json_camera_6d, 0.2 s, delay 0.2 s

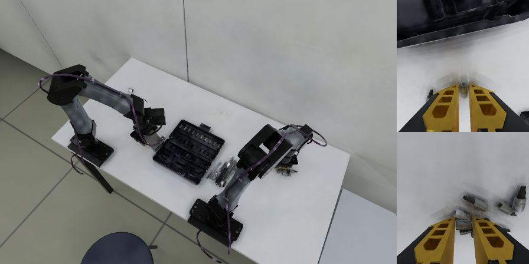R 335 142 1113, 0 52 85, 100 0 0, 24. L -226 41 1176, 1 53 85, -66 64 -40, 11. Camera 1035, 0 -52 -85
{"right": {"position": [0.335, 0.142, 1.113], "rotation": [-0.001, -0.852, 0.524, 1.000, -0.001, 0.000], "gripper": 0.024}, "left": {"position": [-0.226, 0.041, 1.176], "rotation": [0.755, 0.552, -0.353, -0.655, 0.644, -0.395], "gripper": 0.011}}

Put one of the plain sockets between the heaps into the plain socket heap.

{"right": {"position": [0.338, 0.127, 1.092], "rotation": [-0.010, -0.868, 0.496, 0.999, -0.033, -0.036], "gripper": 0.013}, "left": {"position": [-0.216, 0.022, 1.151], "rotation": [0.754, 0.510, -0.413, -0.645, 0.693, -0.323], "gripper": 0.000}}
